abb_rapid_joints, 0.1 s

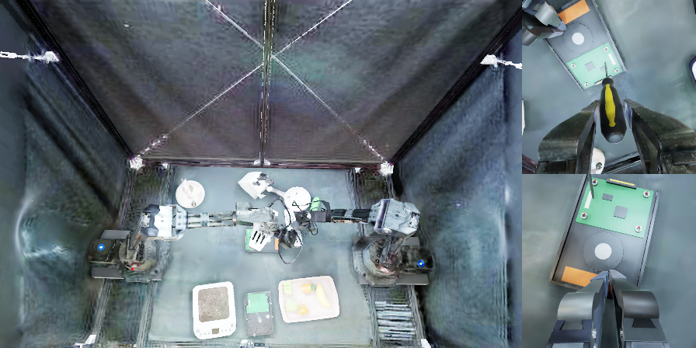R joints -22 10 39 58 22 93, 88 -65 33, -12 53 -84, 97 23 0, 0. L joints 7 27 -23 -2 91 30, 50 12 168, -3 10 -99, -91 41 7, 21. Camera -234 23 1242, 45 -1 -89, 1 -100 2
T_ROB_R: MoveAbsJ [-22.5,10.5,38.7,58.5,21.7,92.6], vmax, fine, tool0;
T_ROB_R: g_MoveTo 0.0;
T_ROB_L: MoveAbsJ [7.4,26.6,-22.6,-1.9,91.4,30.0], vmax, fine, tool0;
T_ROB_L: g_MoveTo 21.0;

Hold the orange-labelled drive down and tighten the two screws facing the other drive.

T_ROB_R: MoveAbsJ [-22.6,11.3,39.1,57.7,21.9,92.9], vmax, fine, tool0;
T_ROB_L: MoveAbsJ [7.5,27.6,-24.6,-2.3,91.8,0.2], vmax, fine, tool0;
T_ROB_L: g_MoveTo 0.1;
